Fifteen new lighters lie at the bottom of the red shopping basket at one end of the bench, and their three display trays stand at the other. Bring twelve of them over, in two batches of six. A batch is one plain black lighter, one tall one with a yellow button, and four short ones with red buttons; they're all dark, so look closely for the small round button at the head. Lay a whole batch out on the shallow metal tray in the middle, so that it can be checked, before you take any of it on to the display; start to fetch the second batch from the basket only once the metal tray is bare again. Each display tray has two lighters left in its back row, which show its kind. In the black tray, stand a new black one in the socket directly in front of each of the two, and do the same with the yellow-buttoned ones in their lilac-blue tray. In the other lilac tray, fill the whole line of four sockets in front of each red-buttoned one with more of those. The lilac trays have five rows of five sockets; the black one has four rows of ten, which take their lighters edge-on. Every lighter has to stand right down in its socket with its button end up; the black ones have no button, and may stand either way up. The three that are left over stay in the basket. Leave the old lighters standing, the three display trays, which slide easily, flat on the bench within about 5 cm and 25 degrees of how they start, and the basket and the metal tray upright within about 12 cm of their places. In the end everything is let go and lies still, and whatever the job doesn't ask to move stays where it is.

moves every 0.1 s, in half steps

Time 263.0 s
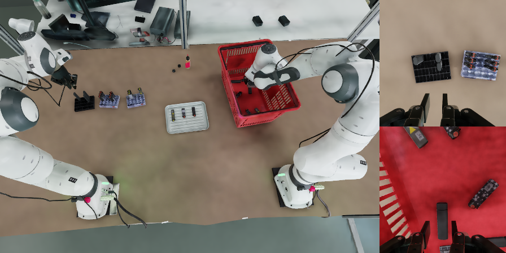C566 R596779443504600509400503507036e632639355 L336741420500600500600500506022e365624314

R501554514
R499542518
R499526518
R499514518
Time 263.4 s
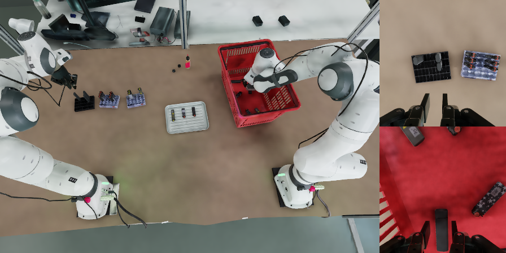C566 R596785443504600509400503507036e632642358 L336741420500600500600500506022e365624314

R499506518
R502504517
R502504517
R501504514
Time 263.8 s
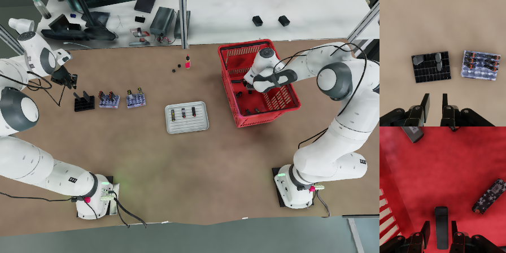C566 R596785445504599509400504508036e632643359 L336741420500600500600500506022e365624314

R500506509
R498504503
hold
hold
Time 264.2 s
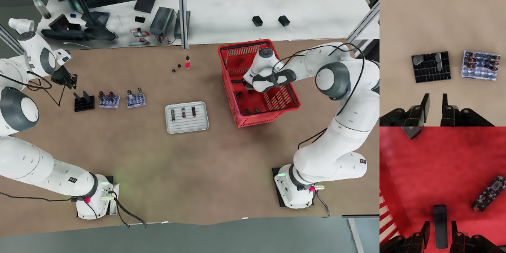C566 R596786446504599509400504508036e631644359 L336741420500600500600500506022e365624314

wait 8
R501502498
R502508497
R502512497
R502514497
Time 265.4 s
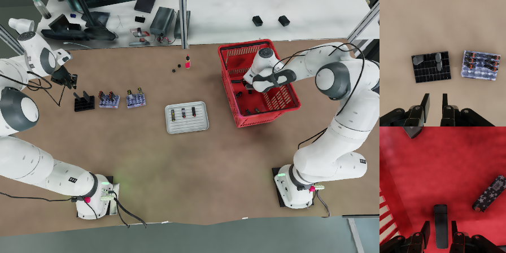C566 R596786446505599510400504508036e631644360 L336741420500600500600500506022e365624314

R499518497
R497518496
R497518498
R497518498
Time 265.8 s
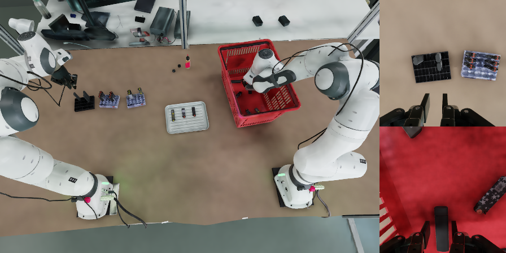C566 R596788445505599509400504508036e631644360 L336741420500600500600500506022e365624314

R497516498
R498516499
R497514501
R497512501
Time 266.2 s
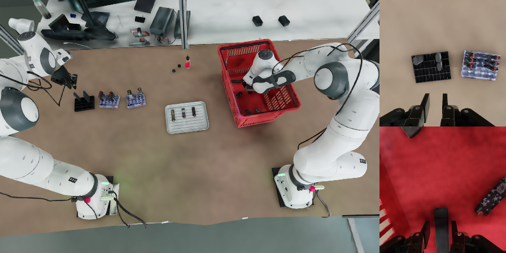C566 R596789445505599509400504508036e631645361 L336741420500600500600500506022e365624314

R497510501
R497508501
R497508501
R497508501
R497506501
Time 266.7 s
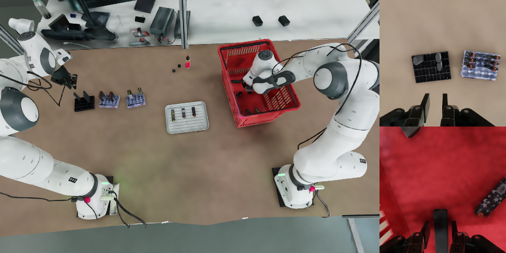C566 R596790445504599509400504508036e631645361 L336741420500600500600500506022e365624314

hold
R499500502502500501464
R501498503502500501464
R501498503500500500466
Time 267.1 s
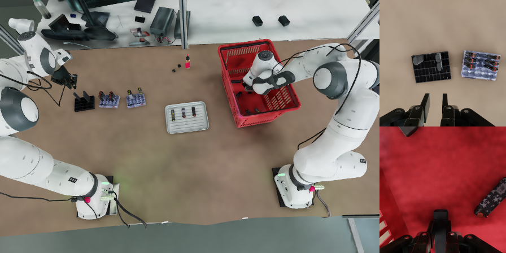C566 R596790445504599510400503508020e631646361 L336741420500600500600500506022e365624314

R500498500500500500479
R500460500500500500479
R500420500500500500479
R500392496
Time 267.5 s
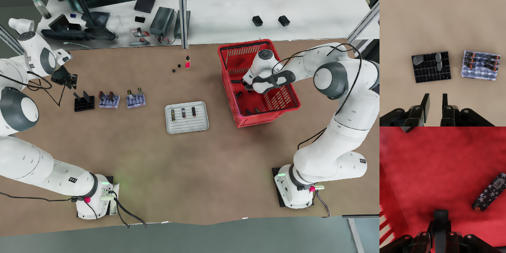C566 R595787447504599512400503509020e631644360 L336741420500600500600500506022e365624314

R505374487
R510380478
R511396472494496499490
R509422466494496499490
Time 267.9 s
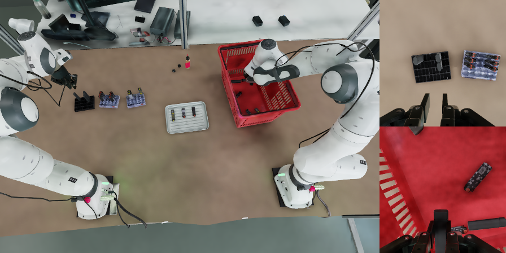C566 R595771450505599513401504510020e632638353 L336741420500600500600500506022e365624314

R509442464493496501490
R507464463493496501490
R509476464492496502490
R509484464492496502490
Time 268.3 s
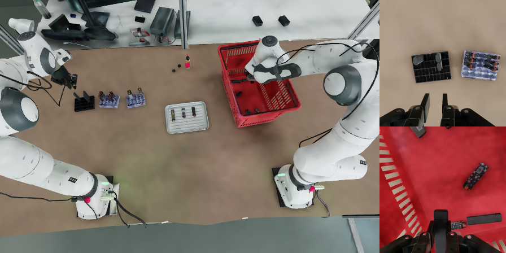C566 R595768449505599514401504510020e632636351 L336741420500600500600500506022e365624314

R509484466492496502490
R507484467492496502490
R506482469493496501490
R507482472493496501490
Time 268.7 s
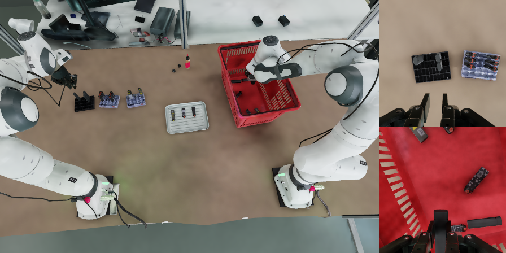C566 R595767447504599511400503509020e632636350 L336741420500600500600500506022e365624314

R504486480
R504492489
R502498497
hold
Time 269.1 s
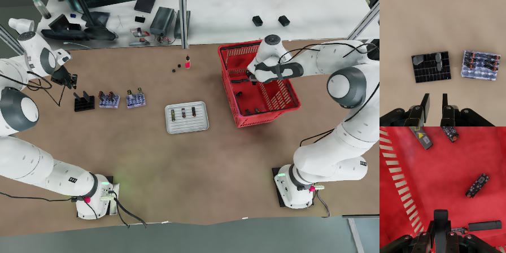C566 R596765445505599510400504508020e632634347 L336741420500600500600500506022e365624314

R498504503
R497504505
R497504505
R497504505
R497504505
R497504505
R497504505
R497504505
R475460491502498501490
R455418475502496501490
R435376460501494498490
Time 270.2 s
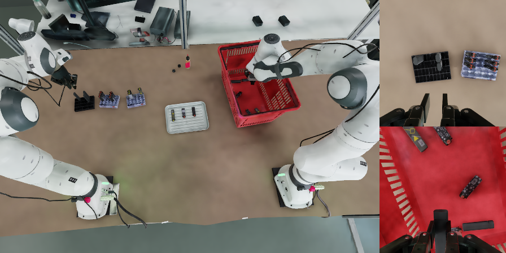C566 R592761444502600509400502507020e631632345 L336741420500600500600500506022e365624314

R433346447502494497490
R434336438503494495490
R438340434503494495490
R436354430504494493490
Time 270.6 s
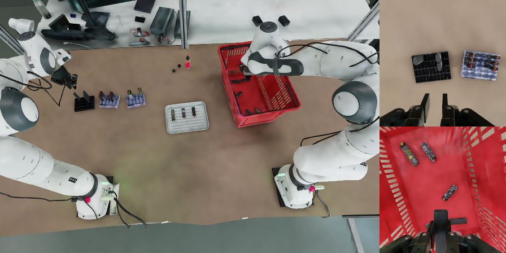C566 R579739436502600509400501504020e626626331 L336741420500600500600500506022e365624314

R431364430505494496490
R419376428505494496490
R412382424504494497490
R400400420504494497490
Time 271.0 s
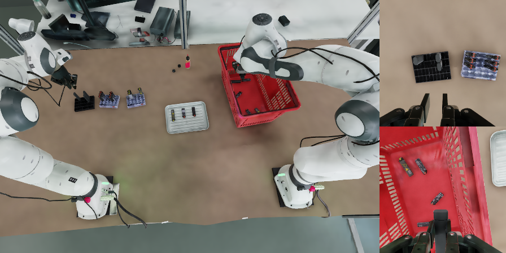C566 R564722424502600509400502499020e622622319 L336741420500600500600500506022e365624314

R393416416504496497490
R388452413504498497490
R383482410
R387524415504502497490
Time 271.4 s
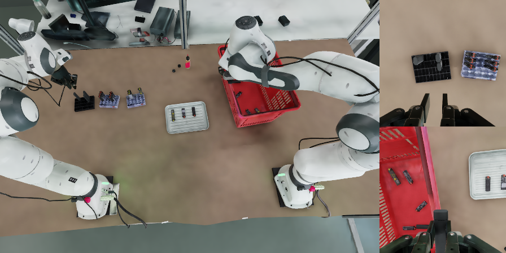C566 R548715412501600510400502493020e619622313 L336741420500600500600500506022e365624314

R393554420
R408590435504502497490
R416620453505500498490
R425644470
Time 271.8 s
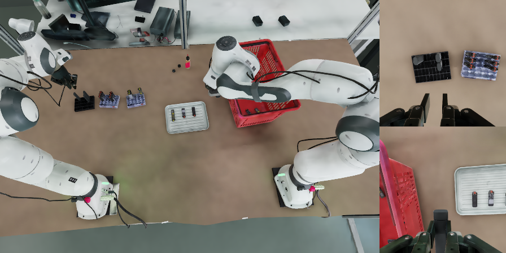C566 R531726397503600509400503491020e617623317 L336741420500600500600500506022e365624314

R430658477504500500490
R434664479503498502490
R435666480
R439664482505498503490
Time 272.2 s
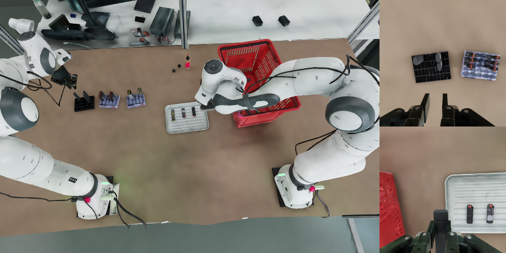C566 R523749391503599510401504488020e613628331 L336741420500600500600500506022e365624314

R442660481505498503490
R447648484505498503490
R452638487505498503490
R460620498505500503490
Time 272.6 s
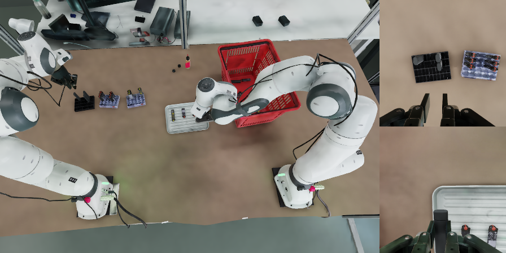C566 R518771387503600509401504485020e607637344 L336741420500600500600500506022e365624314

R467606507505502503490
R474590513507502504490
R478578515507502504490
R482562513507502504490
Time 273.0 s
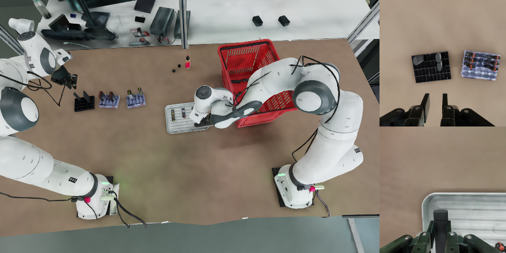C566 R517784387503600509401504485020e602644351 L336741420500600500600500506022e365624314

R483548511507502504490
R483530511508502502490
R484518509508502502490
R484510509508504502490
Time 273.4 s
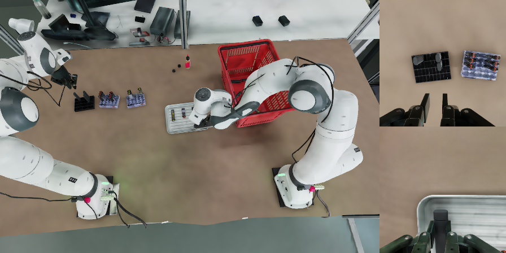C566 R516788387503600508401504485020e600647353 L336741420500600500600500506022e365624314

R486508508508504502490
R488508509508502502490
R491508509508502502490
R490508506505502503490
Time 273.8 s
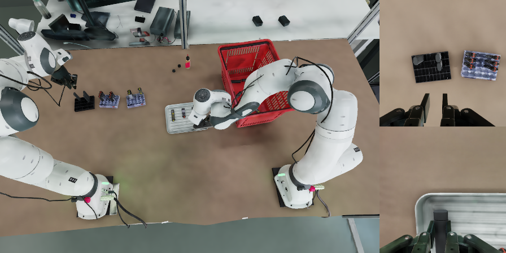C566 R515788388503599510401504485020e600647353 L336741420500600500600500506022e365624314

R492508502
R495506502
R498502503
hold
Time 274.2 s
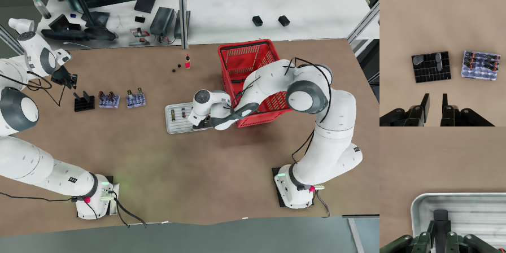C566 R514789388502599511401503486020e599648353 L336741420500600500600500506022e365624314

hold
hold
hold
hold
R501498498500500500514
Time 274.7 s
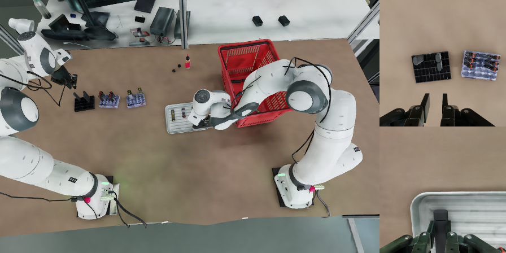C566 R514789388501599511401503486020e599648353 L336741420500600500600500506022e365624314

R501498498500500500510
R503496499500500500510
R503496499
R503482499
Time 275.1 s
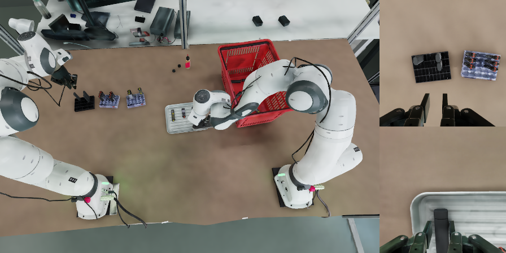C566 R514789388501599511401503486030e599648353 L336741420500600500600500506022e365624314

R503466499
R513418501500518500505
R529370502499534502505
R553336504495558502505
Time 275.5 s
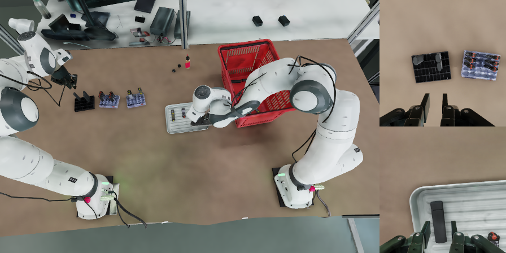C566 R512781390499599510400500496035e602644350 L336741420500600500600500506022e365624314

R572320501496572500500
R587322496495580497500
R591328489495584497500
R590336486495586497500
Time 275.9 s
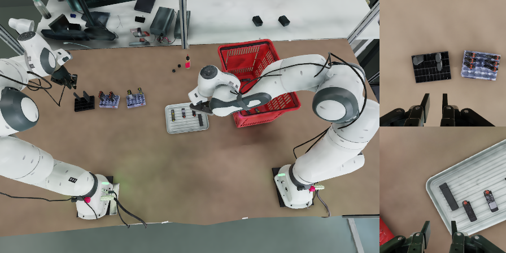C566 R520755393501600507407498535035e610632337 L336741420500600500600500506022e365624314

R587340487494588499500
R591344489494588499500
R593348490494588499500
R601356492492588498500
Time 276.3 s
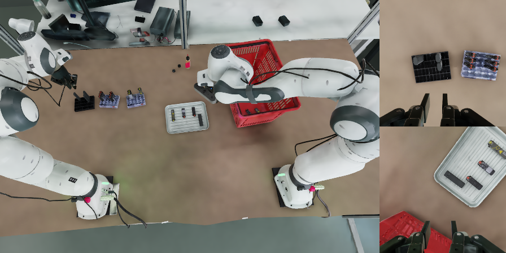C566 R532733395504600505432499573035e616624321 L336741420500600500600500506022e365624314

R606360495491586500500
R618378501493586501500
R628392504493586501500
R640424507493588501500
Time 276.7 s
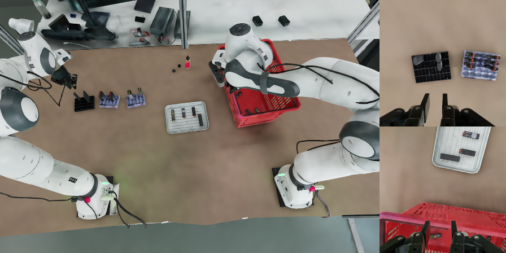C566 R550715399507600501470501595035e620621308 L336741420500600500600500506022e365624314

R646448505493588501500
R649486503493588501500
R649514500493586501500
R634554494493586501500
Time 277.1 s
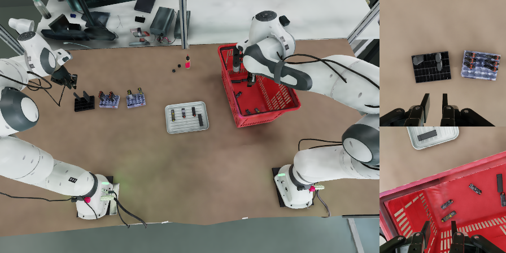C566 R573713404509600496515502599035e622621303 L336741420500600500600500506022e365624314

R618584490494586499500
R578616486496586500500
R549636486498586499500
R521652487499586497500
